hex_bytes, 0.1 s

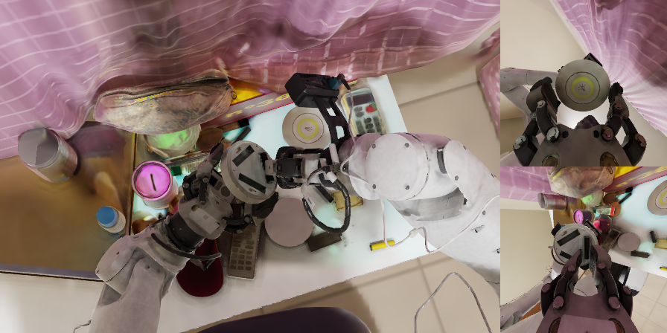R 33 1014 214, -66 74 17, 75 63 17, 14. L -2 1025 208, 71 -44 55, -71 -41 57, 94. Camera 1288, 0 98 21, 100 0 0

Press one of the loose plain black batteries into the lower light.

81080F7F67F1736802F7C8008008008008008008BE
